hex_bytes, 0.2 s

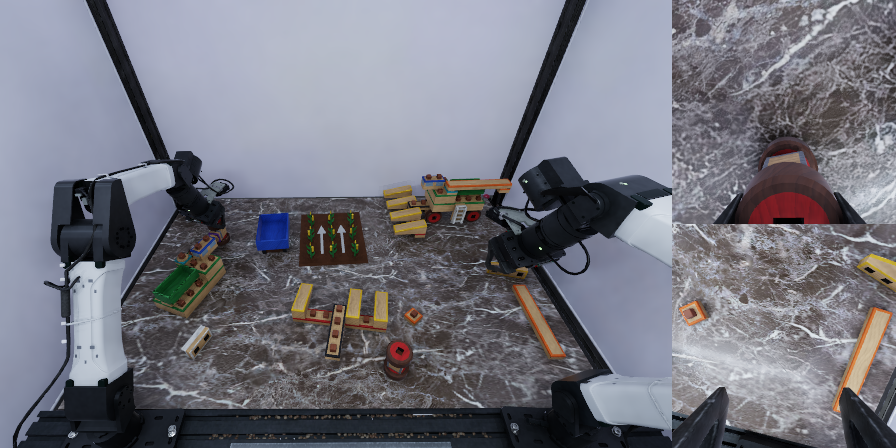R 331 460 420, -11 91 39, 96 0 27, 63. L -369 586 699, 13 93 35, 93 0 -36, 51. Camera 660, -1 65 76, 100 1 0

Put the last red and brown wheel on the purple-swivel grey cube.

8008008008008008005297FE7FD80A800800800E63
